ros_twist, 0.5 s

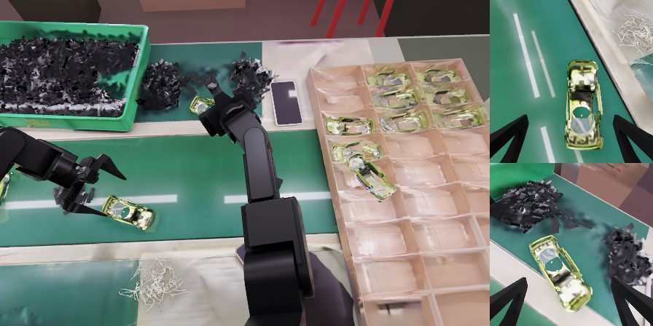R 705 -161 89, 77 32 -56, 50 -84 21, 90. L 473 99 68, -24 -64 -73, -93 36 -1, 92. Camera 223 -202 748, 42 -2 -91, -5 -100 0

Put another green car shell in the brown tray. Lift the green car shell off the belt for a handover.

right_twist: {linear: {x: 0.005, y: 0.005, z: -0.003}, angular: {x: 0.00, y: 0.00, z: 0.00}}
right_gripper: {position: 0.091}
left_twist: {linear: {x: -0.022, y: 0.023, z: -0.001}, angular: {x: 0.00, y: 0.00, z: -0.05}}
left_gripper: {position: 0.091}
